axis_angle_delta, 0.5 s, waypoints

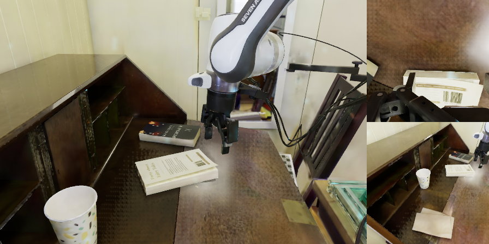R 403 -263 62, 5 3 -100, -48 88 0, 88. Camera 443 396 428, 7 -91 -41, -100 -8 0

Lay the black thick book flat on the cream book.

position: 0.3 0.0 -6.1; rotation: -0.18 0.17 -0.97 2.5; gripper: 8.8
